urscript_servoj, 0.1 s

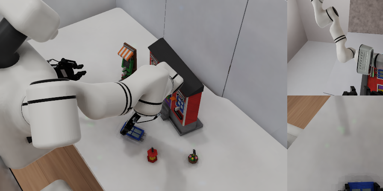R joints 73 113 -154 -25 -62 -61 79, 292 -2 28, -23 37 -90, 86 50 -1, 46. L joints -3 -104 -12 -24 -34 -110 253, 223 147 235, 59 -74 31, 9 -32 -94, 20. Camera -104 -627 989, 41 54 -73, 80 -60 0
servoj([1.2748, 1.9681, -2.6880, -0.4305, -1.0770, -1.0589, 1.3771]) # right
rq_move(67) # right
servoj([-0.0580, -1.8196, -0.2052, -0.4177, -0.5854, -1.9238, 4.4112]) # left
rq_move(172) # left

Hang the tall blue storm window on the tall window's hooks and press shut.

servoj([1.2765, 1.8994, -2.7009, -0.5614, -1.0890, -1.0464, 1.4610]) # right
rq_move(77) # right
